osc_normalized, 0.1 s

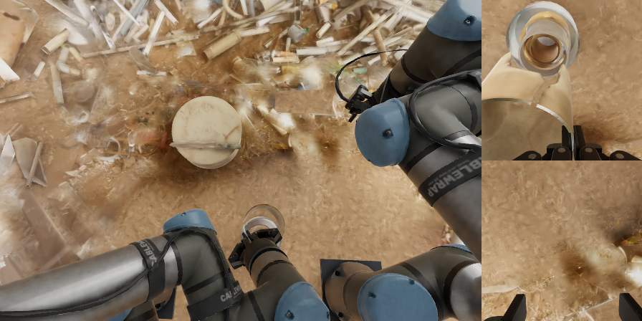R 381 -274 350, 0 0 -100, 46 89 0, 83. L 124 7 240, 37 25 -89, -55 84 1, 5. Camera 82 7 906, 34 4 -94, 4 -100 -2

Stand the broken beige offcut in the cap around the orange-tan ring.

[0.000, 0.000, 0.000, 0.000, 0.000, 0.000, -0.91, -0.004, -0.013, -0.020, -0.003, 0.005, 0.004, 0.99]
